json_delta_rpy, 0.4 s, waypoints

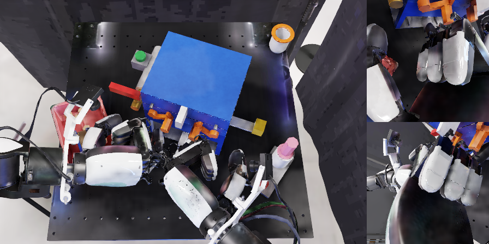R 366 -71 112, 71 -27 -65, -37 -93 -2, 53, tips 30 110 74, 32 31 80, 25 75 6, 39 75 -6, 52 74 -22. L 410 67 97, 71 -24 -66, -31 -95 2, 61, tips 21 -111 72, 20 -25 75, 23 -72 9, 39 -70 -3, 56 -67 -12. Camera 149 -8 721, 40 -1 -92, 0 -100 1

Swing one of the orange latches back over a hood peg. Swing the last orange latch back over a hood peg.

{"right": {"position": {"x": -9.7, "y": -3.3, "z": 28.7}, "rotation": {"roll": 0.4, "pitch": -0.6, "yaw": 0.3}, "grip": 0.63, "thumb": {"thumb_x": 0.1, "thumb_y": -0.7, "thumb_z": -0.1}, "index": {"index_x": -0.1, "index_y": -0.6, "index_z": 0.1}}, "left": {"position": {"x": 6.7, "y": -3.7, "z": 39.5}, "rotation": {"roll": -0.5, "pitch": -0.9, "yaw": -0.2}, "grip": 0.71, "thumb": {"thumb_x": 0.0, "thumb_y": 0.5, "thumb_z": 0.0}, "index": {"index_x": 0.2, "index_y": -0.8, "index_z": -0.1}}}
